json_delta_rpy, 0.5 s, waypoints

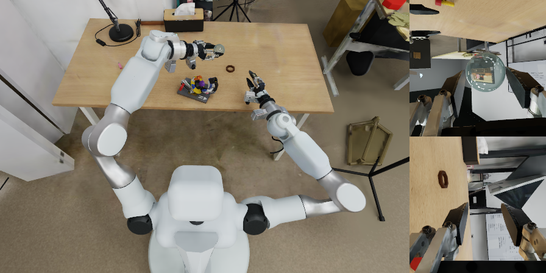R 606 -234 116, 95 32 -4, 6 -7 100, 43. L 637 -81 233, 47 -79 -39, 85 52 -3, 50. Camera -131 -18 877, 48 -1 -88, 0 -100 1

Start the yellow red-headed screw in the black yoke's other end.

{"right": {"position": {"x": -2.2, "y": -29.7, "z": -24.4}, "rotation": {"roll": 29.5, "pitch": 16.7, "yaw": -5.8}}, "left": {"position": {"x": 0.2, "y": 0.3, "z": -0.1}, "grip": 0.37}}
